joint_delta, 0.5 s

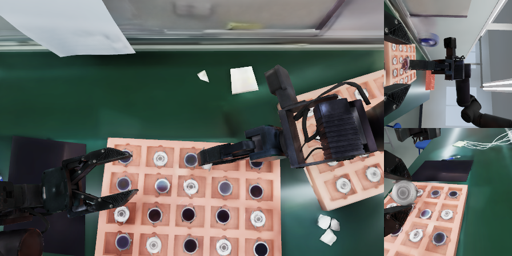R joints -11 -44 33 -104 -117 63 -27, 248 -42 243, -11 72 -68, 7 -68 -73, 41. L joints 20 22 -6 -76 31 -42 -83, 218 111 285, 21 -97 10, -98 -21 0, 63. Camera 179 5 785, 24 -2 -97, -2 -100 2

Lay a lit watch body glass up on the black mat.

R477529479549576583744489 L500500500500500500500499
